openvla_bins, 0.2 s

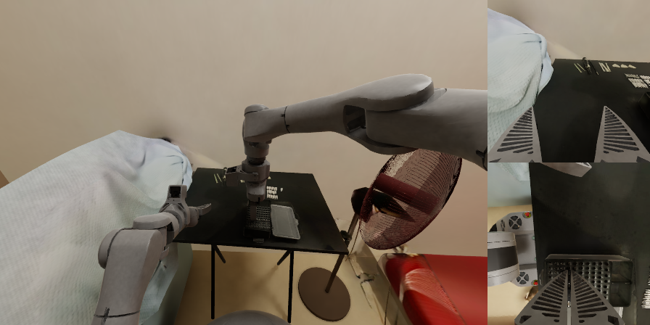R 36 200 724, 0 86 51, 11 -50 86, 1. L -192 166 741, 0 4 100, 100 0 0, 119. Base. Camera 598, 0 -86 -50

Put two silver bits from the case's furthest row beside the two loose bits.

128 127 127 128 128 128 0 128 128 128 128 128 128 252 128 128 128
